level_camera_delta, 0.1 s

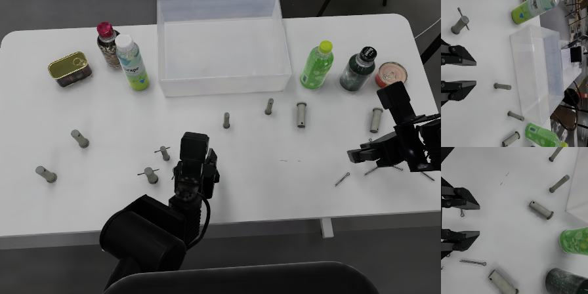R 329 782 304, -34 90 26, 86 20 46, 36. L -39 756 287, 12 61 78, 99 1 -16, 25. Camera 846, 0 93 38, 100 0 0

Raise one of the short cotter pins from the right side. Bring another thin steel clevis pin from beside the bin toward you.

R565502512492518490501 L526499524503492499501
